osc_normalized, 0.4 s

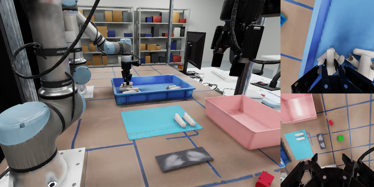R 496 -461 350, -7 1 -100, -21 -98 0, 87. L 373 392 52, 0 0 -100, 32 -95 0, 29. Camera 213 -791 448, 20 90 -37, 98 -22 1

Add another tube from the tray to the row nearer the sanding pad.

[0.000, 0.000, 0.000, 0.000, 0.000, 0.000, -0.99, -0.001, 0.000, 0.106, -0.007, -0.005, 0.004, 1.00]
